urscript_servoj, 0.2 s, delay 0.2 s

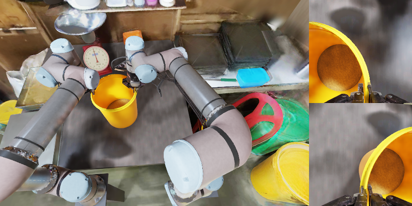R joints 109 -84 91 -99 -83 20, 458 32 1077, 0 11 -99, 0 99 11, 5. L joints 72 -96 102 -96 -94 -18, 460 270 1079, -1 -7 -100, -1 100 -7, 9. Camera -96 -49 1800, 54 -3 -84, -7 -100 -1
servoj([1.9061, -1.4663, 1.5875, -1.7196, -1.4542, 0.3490]) # right
rq_move(242) # right
servoj([1.2499, -1.6814, 1.7845, -1.6805, -1.6381, -0.3118]) # left
rq_move(229) # left

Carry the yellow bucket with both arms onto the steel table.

rq_move(198) # right
servoj([1.2575, -1.6864, 1.7146, -1.6060, -1.6391, -0.3040]) # left
rq_move(227) # left
